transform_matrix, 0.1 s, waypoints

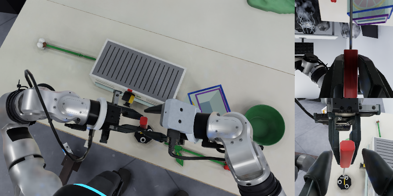R 226 16 272, -26 87 -43, 96 29 1, 39. L 222 28 240, 27 -83 -49, 95 31 1, 17. Camera 135 -28 827, 24 11 -96, 44 -90 0
right matrix: -0.136 0.957 -0.256 0.226 0.406 0.289 0.867 0.016 0.904 0.014 -0.428 0.272; gripper: 0.039
left matrix: -0.144 0.952 0.270 0.222 0.473 0.306 -0.826 0.028 -0.869 0.009 -0.494 0.240; gripper: 0.017

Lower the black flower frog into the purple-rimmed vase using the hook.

right matrix: -0.128 0.956 -0.264 0.225 0.409 0.293 0.864 0.020 0.903 0.003 -0.429 0.268; gripper: 0.040
left matrix: -0.150 0.949 0.278 0.222 0.473 0.316 -0.822 0.029 -0.868 0.008 -0.496 0.240; gripper: 0.003
